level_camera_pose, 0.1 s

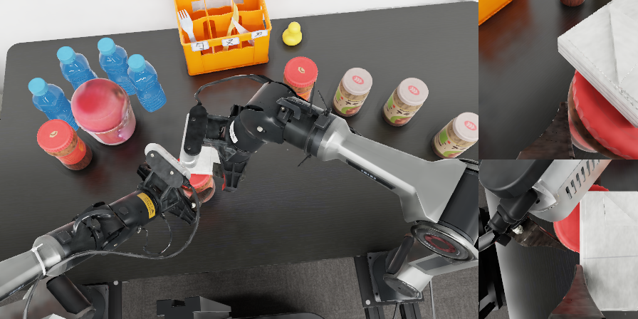R -43 711 254, -34 94 3, 9 0 100, 49. L -101 784 238, 52 67 53, 72 -1 -69, 68. Camera 895, -1 94 34, 100 1 0
R489678313466594503509500600049 L475696309552567553572499431068

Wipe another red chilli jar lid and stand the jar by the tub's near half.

R498679306468595503509500600034 L475696309552567553572499431052
